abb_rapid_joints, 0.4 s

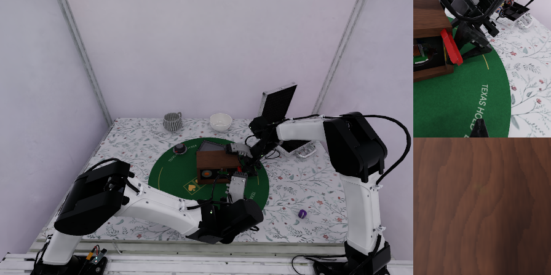R joints 26 122 86 -38 -35 -63, 362 -114 43, -5 60 -80, 100 8 0, 86. L joints -82 126 82 3 -46 -45, 195 -115 84, 79 -42 -44, -37 -91 21, 0. Camera -167 -1 655, 76 2 -65, 2 -100 0
T_ROB_R: MoveAbsJ [26.4,121.9,85.7,-38.0,-34.7,-63.2], vmax, fine, tool0;
T_ROB_R: g_MoveTo 85.9;
T_ROB_L: MoveAbsJ [-82.4,125.8,81.8,3.4,-46.2,-45.3], vmax, fine, tool0;
T_ROB_L: g_MoveTo 0.0;

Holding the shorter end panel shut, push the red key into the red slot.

T_ROB_R: MoveAbsJ [26.5,121.3,84.9,-37.7,-32.8,-62.5], vmax, fine, tool0;
T_ROB_R: g_MoveTo 74.8;
T_ROB_L: MoveAbsJ [-77.4,119.1,75.3,11.4,-28.1,-21.4], vmax, fine, tool0;
